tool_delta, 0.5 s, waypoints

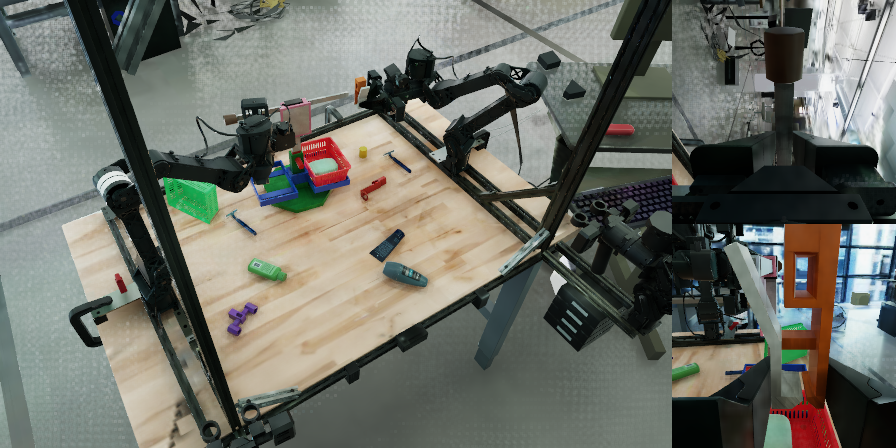R 67 803 1176, -92 0 -38, -38 -1 92, 26. L -194 748 1036, -12 0 99, 0 -100 0, 14. Camera 1036, 0 74 67, 100 0 0

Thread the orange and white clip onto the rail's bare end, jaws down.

R503495504501503501475 L500500500500500500486
